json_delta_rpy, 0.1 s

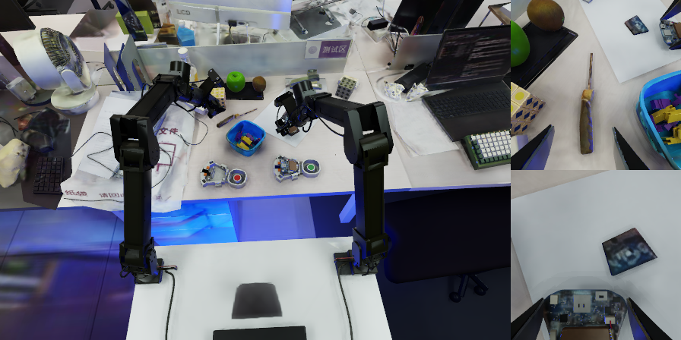R 504 -143 31, 42 26 -87, 53 -85 0, 72. L 555 108 103, 33 -64 -70, -88 -47 1, 48. Camera -171 -9 830, 52 0 -85, -4 -100 -2

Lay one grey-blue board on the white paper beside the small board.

{"right": {"position": {"x": -0.2, "y": -0.1, "z": -4.5}, "grip": 0.36}, "left": {"grip": 0.54}}
